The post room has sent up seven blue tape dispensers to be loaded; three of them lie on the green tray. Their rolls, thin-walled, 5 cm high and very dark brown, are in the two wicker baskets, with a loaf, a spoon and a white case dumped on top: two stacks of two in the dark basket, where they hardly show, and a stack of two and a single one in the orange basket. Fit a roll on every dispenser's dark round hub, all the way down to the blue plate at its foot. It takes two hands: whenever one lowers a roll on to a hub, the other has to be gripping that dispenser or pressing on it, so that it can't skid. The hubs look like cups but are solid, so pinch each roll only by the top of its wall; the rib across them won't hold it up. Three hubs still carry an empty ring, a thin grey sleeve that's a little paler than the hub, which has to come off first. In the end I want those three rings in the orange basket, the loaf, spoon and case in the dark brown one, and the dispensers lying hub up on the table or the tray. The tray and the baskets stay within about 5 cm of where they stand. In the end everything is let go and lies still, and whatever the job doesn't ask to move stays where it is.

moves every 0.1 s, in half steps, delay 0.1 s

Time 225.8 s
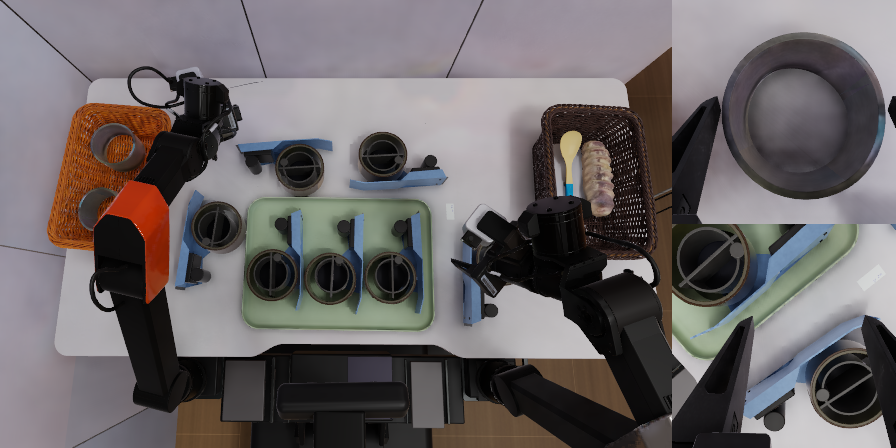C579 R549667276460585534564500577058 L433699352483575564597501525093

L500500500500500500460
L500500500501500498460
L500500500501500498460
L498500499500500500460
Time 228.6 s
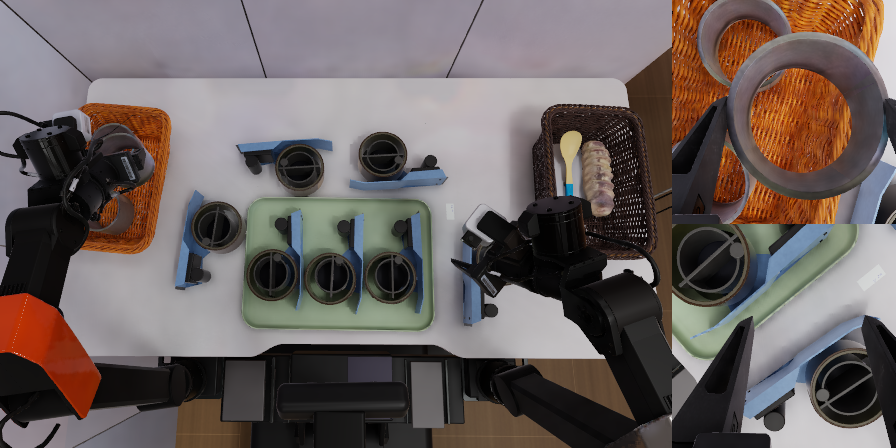C579 R549667276460585534564500577058 L401673318487575564598501520082

L488498488
L489502490
L494504495
L495506497
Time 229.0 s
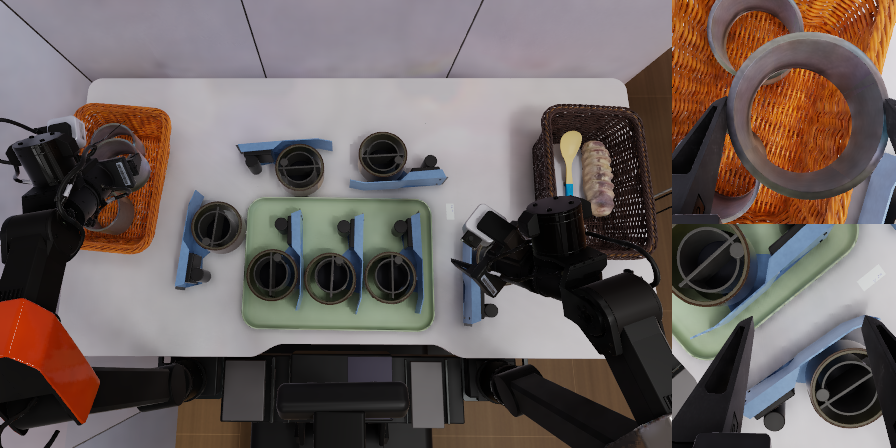C579 R549667276460585534564500577058 L399674316487576564598501520082

L496504498
L496504498
hold
L498496499
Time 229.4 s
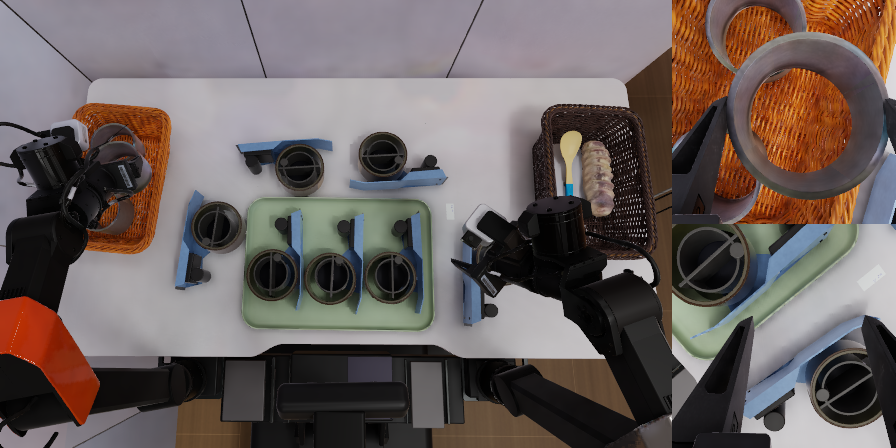C579 R549667276460585534564500577058 L399676316487576564598501520082

L498492499
L498492499
L498492499
L498492499
L498494499
L497496501
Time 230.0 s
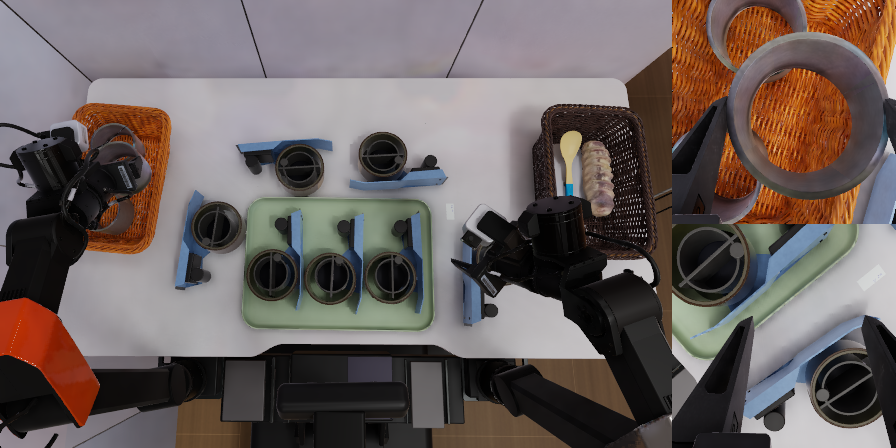C579 R549667276460585534564500577058 L399676316487575564598501520082

hold
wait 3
L501510498
L502520496
L501528494
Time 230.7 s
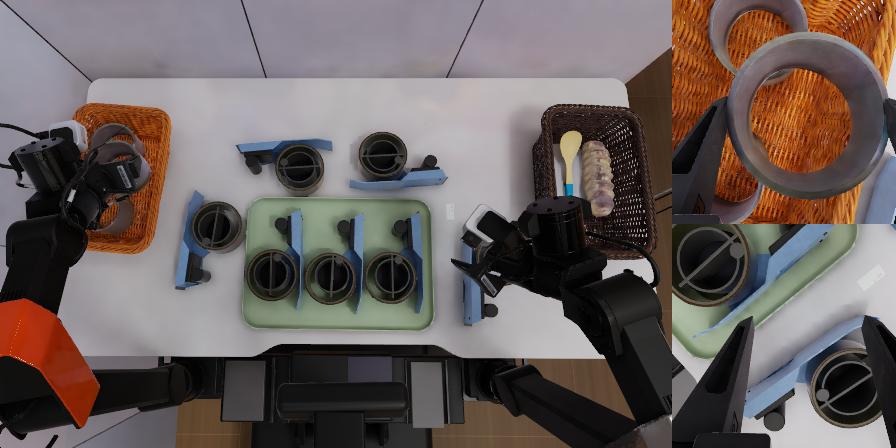C579 R549667276460585534564500577058 L398676316486575565598501520082

L500528496
L499524497
L498520499
L497518501
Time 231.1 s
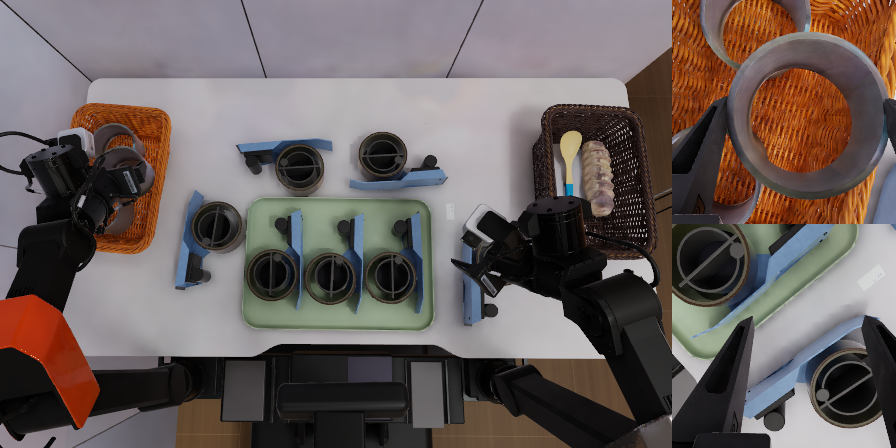C579 R549667276460585534564500577058 L398681315486575565598501520082

L496518500
L496520500
L496518500
L496518500
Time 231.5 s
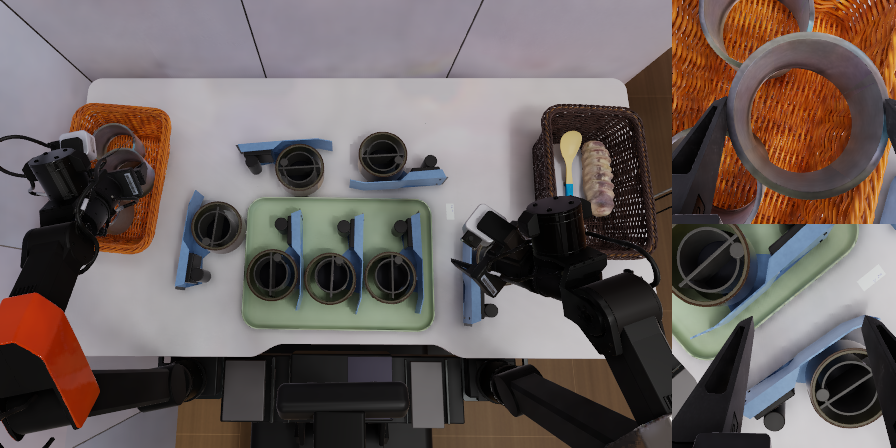C579 R549667276460585534564500577058 L398683315486574566598501520082

L496518500
L496516500
L496512498
L498510499
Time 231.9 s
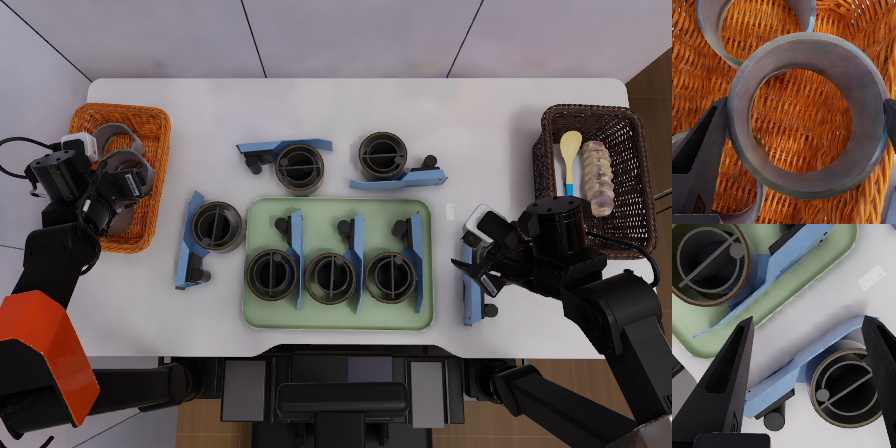C579 R549667276460585534564500577058 L397684315487574566598500520082

L498508499
L498508499
L498508499
L498508499
L498508499
L500506500
L500504500
L501504498
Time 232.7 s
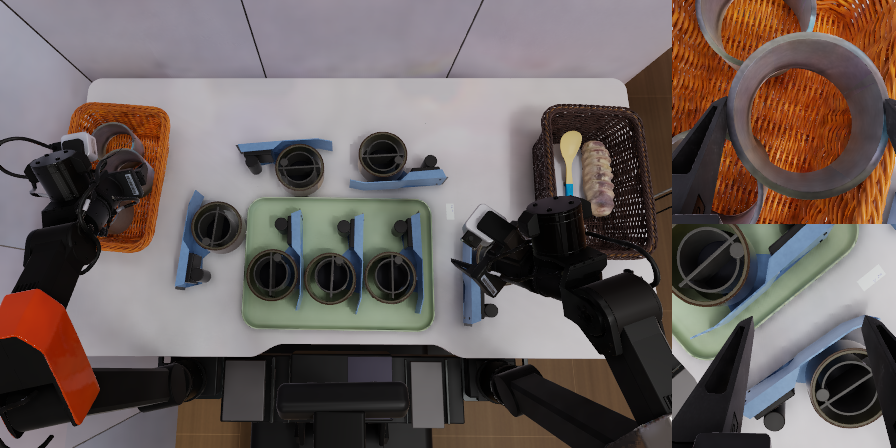C579 R549667276460585534564500577058 L397685316487574566598500520082

L501504498
L501504498
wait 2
L501502498500502500514
L501502498500502500513
L501502498500500500511
L498492504
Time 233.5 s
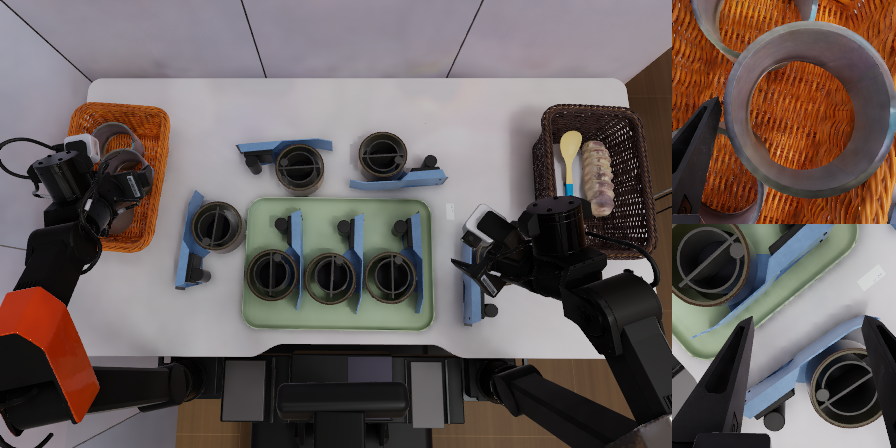C579 R549667276460585534564500577058 L397687315487575564598501519093

L500488504
L501490503
L499492502
L499480502
L499466502
L499446502
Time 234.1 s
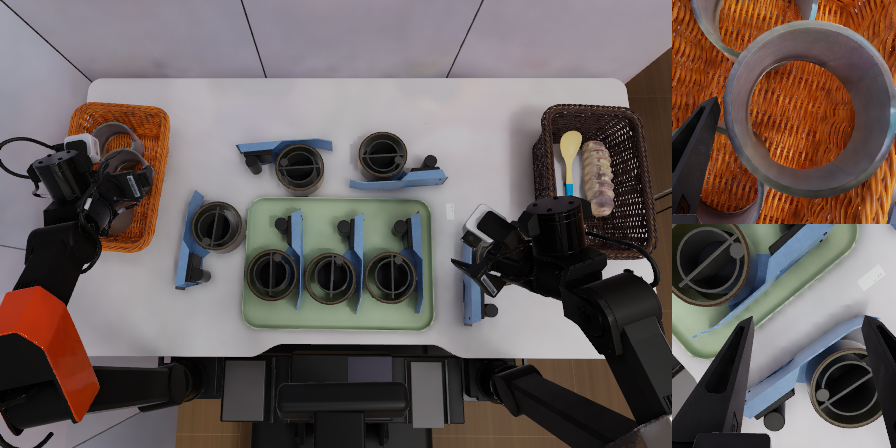C579 R549667276460585534564500577058 L397686315487576564598501519093

L500432500
L497416492500504500500
L494404484500510500500
L484414468497520501500
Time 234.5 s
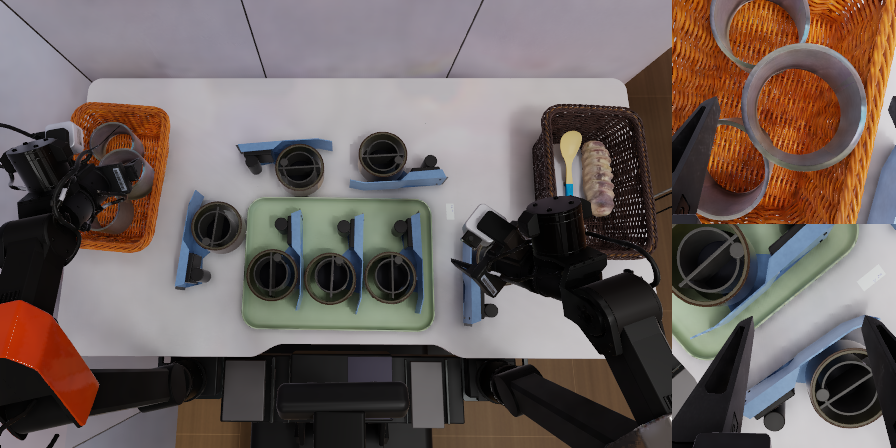C579 R549667276460585534564500577058 L397673314489577563599501517093

L477430454494526499500
L475454460492518498500
L480468473496510500500
L490488489
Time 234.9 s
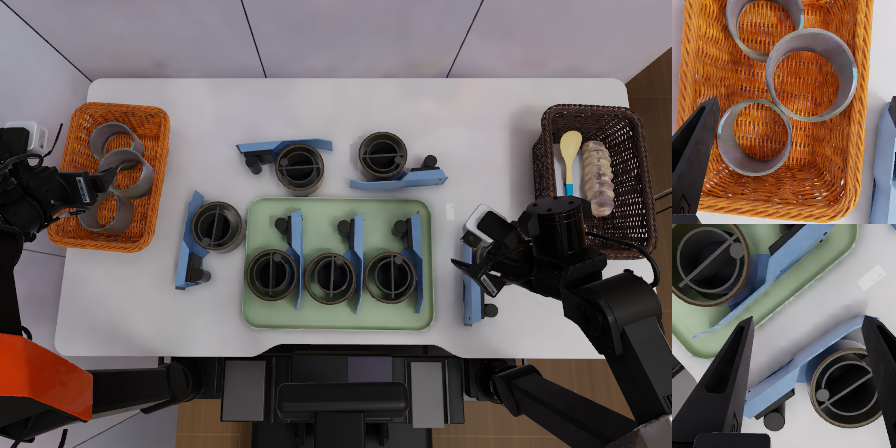C579 R549667276460585534564500577058 L395661307499579562600501501093

L495502497
L498506499
L500504500
hold
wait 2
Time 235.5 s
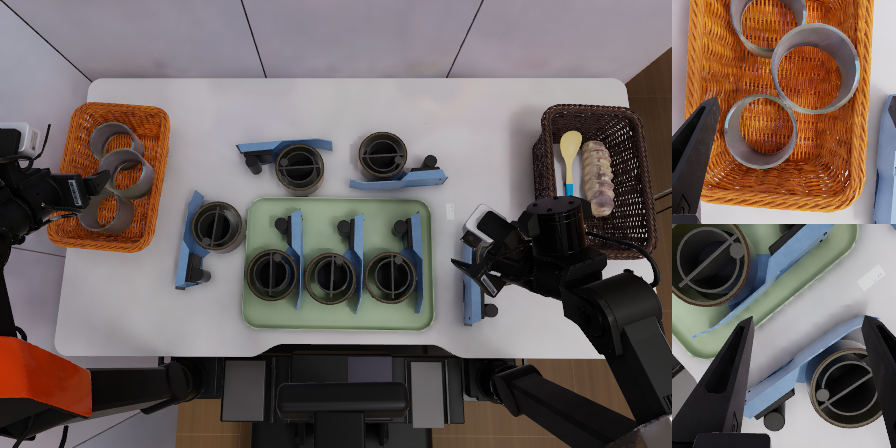C579 R549667276460585534564500577058 L394660306500579561600501500093

hold
hold
hold
hold
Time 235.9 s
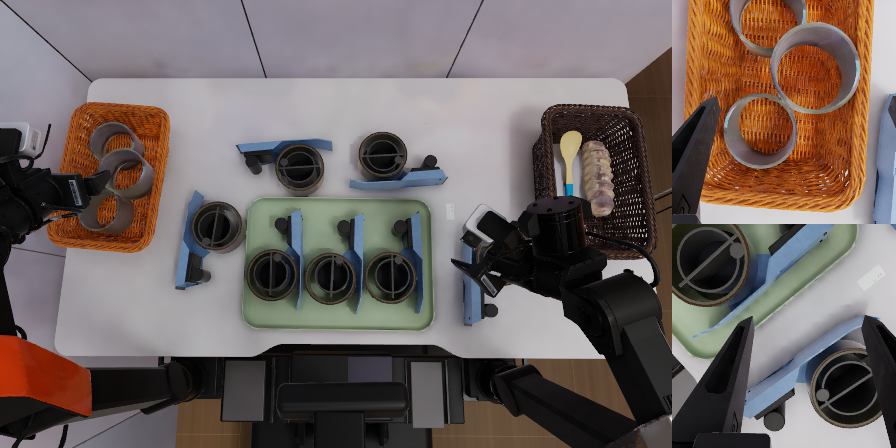C579 R549667276460585534564500577058 L394660306500579561600501500093

hold
hold
hold
hold
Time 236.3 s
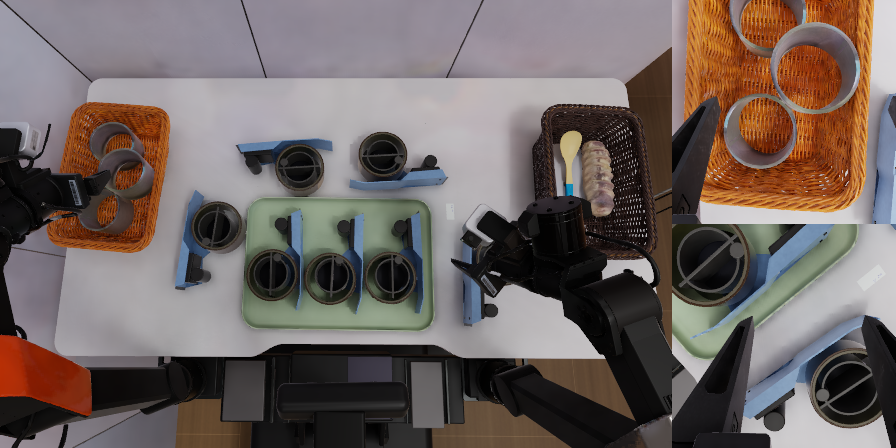C579 R549667276460585534564500577058 L394660306500579561600501500093

hold
hold
hold
hold
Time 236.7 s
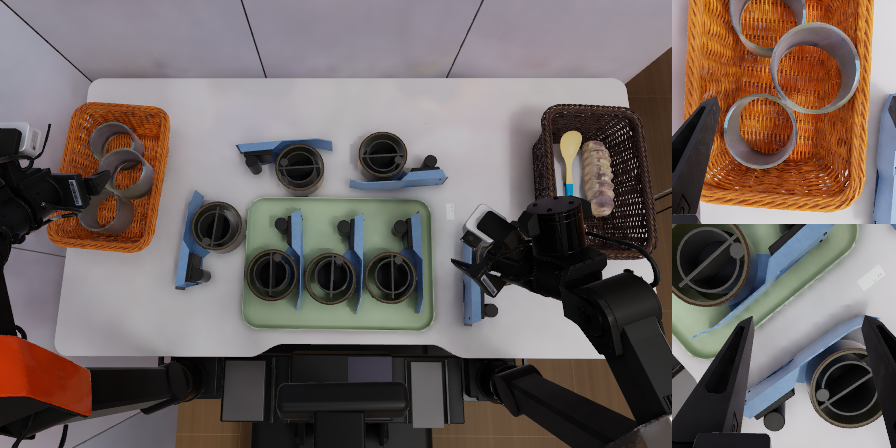C579 R549667276460585534564500577058 L394660306500579561600501500093

hold
hold
hold
hold
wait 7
done
